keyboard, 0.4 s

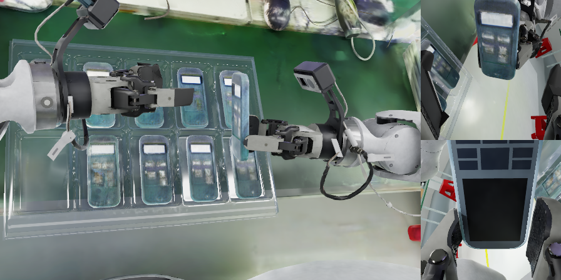R 233 518 201, -99 10 -3, 7 84 54, 53. L 111 472 238, 96 12 26, 24 -84 -49, 76. Camera 704, 31 89 33, 94 -33 0

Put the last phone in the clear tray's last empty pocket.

R> a16 r6 s6 k1 j4 x40 L> d10 s3 e1 l5 x1
